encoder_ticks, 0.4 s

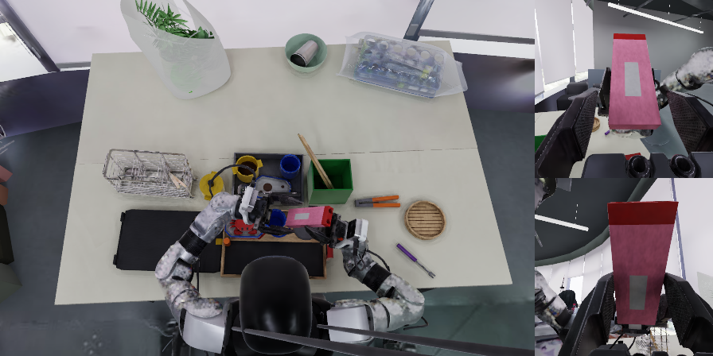R joints -20 -55 45 -15 83 -53 55, 217 -82 250, 20 69 70, 96 -27 -1, 40. L joints -48 36 -33 -3 -65 7 -61, 225 -46 238, -26 -92 28, -96 28 3, 61. Camera -26 20 1103, 37 -1 -93, -3 -100 0
1825,1424,2559,1877,2995,1446,2669,40,1506,2455,1670,2013,1303,2122,1356,61

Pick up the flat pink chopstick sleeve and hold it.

1825,1423,2559,1877,2995,1446,2669,0,1494,2440,1661,2004,1313,2126,1379,56
